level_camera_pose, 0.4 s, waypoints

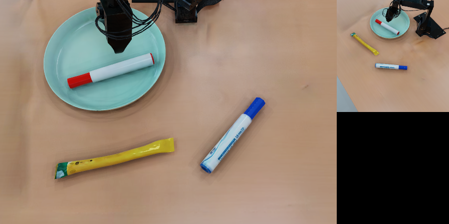R -81 315 233, -17 97 -20, -36 12 93, 30. Camera 396, -3 93 38, 100 4 0
R480579308483597480464512593030

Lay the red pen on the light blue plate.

R480577308481596478464514592030
